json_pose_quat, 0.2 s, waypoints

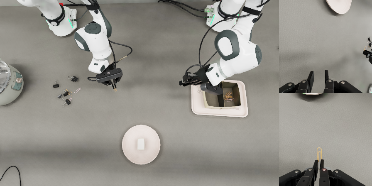R 459 -141 100, 35 11 -93, 33 -95 1, 9. L 474 223 163, 0 -64 -77, 0 -77 64, 27. Camera 835 42 1035, -34 -4 -94, -1 100 -4
{"right": {"position": [0.459, -0.141, 0.100], "rotation": [0.024, -0.969, -0.163, -0.184], "gripper": 0.009}, "left": {"position": [0.474, 0.223, 0.163], "rotation": [0.339, 0.941, 0.002, 0.000], "gripper": 0.027}}

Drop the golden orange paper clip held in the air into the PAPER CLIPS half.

{"right": {"position": [0.463, -0.111, 0.114], "rotation": [0.060, -0.937, -0.282, -0.199], "gripper": 0.000}, "left": {"position": [0.473, 0.184, 0.170], "rotation": [0.384, 0.923, -0.003, 0.002], "gripper": 0.026}}
